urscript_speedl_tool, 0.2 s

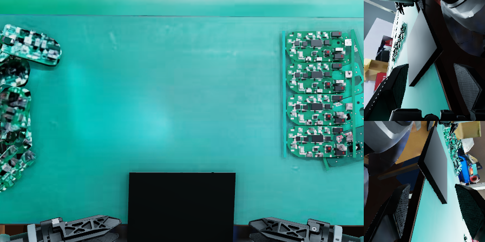R 112 676 -114, -94 27 20, -15 -88 45, 51. L -88 680 -116, 94 29 19, -18 87 -46, 54. Camera 694, 1 100 6, 100 -1 0

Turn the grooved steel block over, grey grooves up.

speedl(in_tool([0.002, 0.000, -0.001, 0.00, 0.00, 0.00]), a=5) # right
rq_move(98) # right
speedl(in_tool([0.000, 0.003, 0.000, 0.05, 0.01, 0.02]), a=5) # left
rq_move(89) # left
